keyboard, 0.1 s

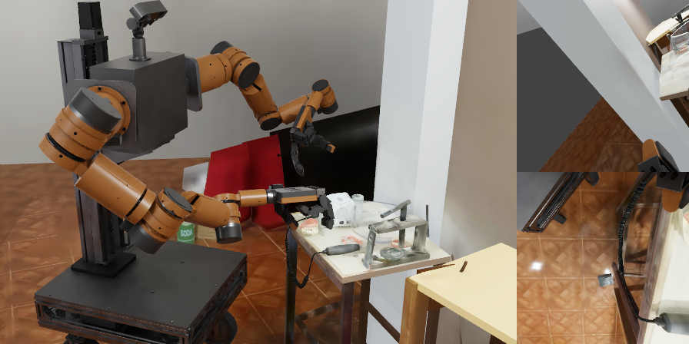R 159 825 1748, 11 99 -1, -94 11 32, 81, tips -94 -67 154, -124 -150 153, -101 -171 151, -37 -90 43, -18 -109 36. L 265 727 2232, 86 37 -34, -37 -1 -93, 151, tips -94 46 167, -183 208 115, -159 231 111, -37 91 42, -19 109 35. Camera 864, 0 34 94, 100 0 0

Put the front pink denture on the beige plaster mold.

R> a1 r5
